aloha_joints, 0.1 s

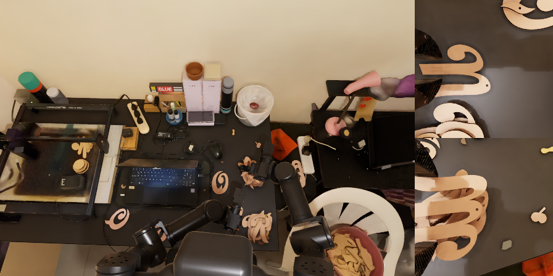R joints -29 -21 23 -69 -91 57 -56, 488 -189 68, 22 10 -97, -28 -95 -16, 89. L joints -24 3 -61 -78 93 50 75, 261 -87 37, 9 -4 -99, -32 -95 1, 27. Camera 70 9 1344, 43 2 -90, 3 -100 -1
[-0.417, 0.061, -1.063, -1.360, 1.615, 0.871, 1.301, 0.26, -0.511, -0.361, 0.393, -1.198, -1.584, 0.990, -0.973, 0.85]

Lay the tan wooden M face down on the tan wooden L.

[-0.439, 0.073, -1.097, -1.356, 1.644, 0.843, 1.298, 0.26, -0.525, -0.336, 0.416, -1.178, -1.557, 0.971, -1.002, 0.75]
